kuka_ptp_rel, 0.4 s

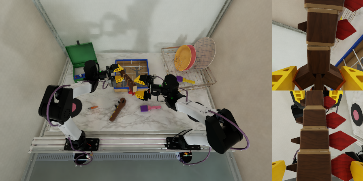R joints 31 77 36 36 -52 104, 257 -18 256, 18 98 -5, -31 1 -95, 81. L joints -11 101 53 40 66 77, 377 68 222, 19 -98 -5, -36 -2 -93, 53. Camera -116 -2 854, 51 -2 -86, -1 -100 2

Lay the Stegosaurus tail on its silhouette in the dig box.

R: PTP_REL {A1 -0.03, A2 0.41, A3 -0.47, A4 1.34, A5 0.01, A6 0.62}
R: GRIP(21.4)
L: PTP_REL {A1 0.00, A2 0.00, A3 0.00, A4 -0.12, A5 0.08, A6 0.43}
L: GRIP(12.3)
